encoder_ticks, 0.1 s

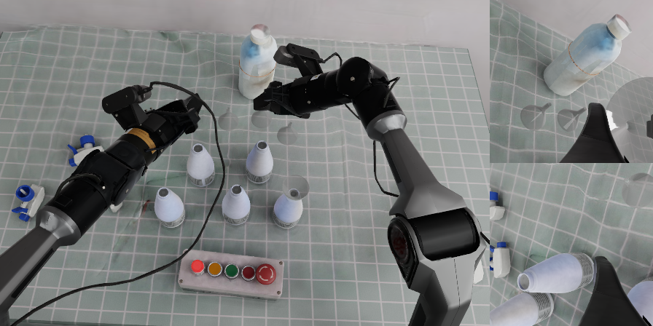R joints 13 115 -105 38 60 -8, 458 -52 180, 25 63 -73, 24 -77 -59, 45. L joints -27 81 -58 11 3 -52, 402 98 255, 84 -38 -39, -7 -79 61, 47. Camera -2 3 861, 44 -2 -90, 2 -100 3
2198,3359,851,2480,2735,1961,45,1743,2968,1383,2173,2081,1457,47

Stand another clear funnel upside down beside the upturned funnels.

2185,3359,836,2617,2769,1938,46,1768,2951,1447,2179,1910,1358,40
